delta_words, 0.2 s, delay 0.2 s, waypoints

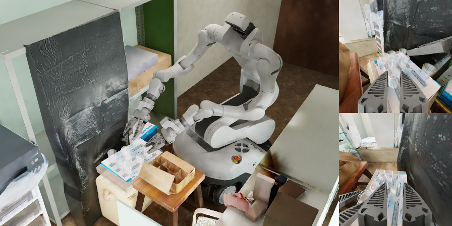R -227 1217 1548, -46 61 -64, -81 0 59, 58. L -120 1266 1493, -79 54 -27, -33 -1 95, 43. Camera 1272, 0 56 83, 100 0 0

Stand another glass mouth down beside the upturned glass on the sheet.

R left 8 down 39 near 9 tipaway 0 close 1 L right 1 down 15 tipaway 0 close 12
